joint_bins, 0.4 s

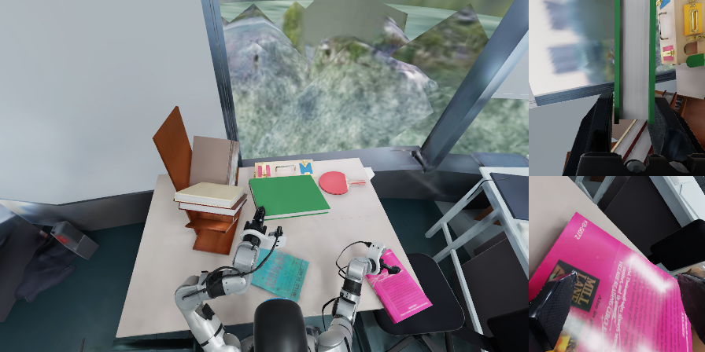R joints -43 -30 -28 18 -5 74 -34, 290 -454 77, 17 -86 -48, -70 -44 56, 82. L joints -129 59 -68 -21 -3 62 -49, 349 29 411, 94 -27 -20, -16 16 -97, 24. Camera -43 20 1044, 65 0 -76, -4 -100 -3

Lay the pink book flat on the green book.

160 117 152 100 128 130 145 253 185 143 157 100 115 104 168 0
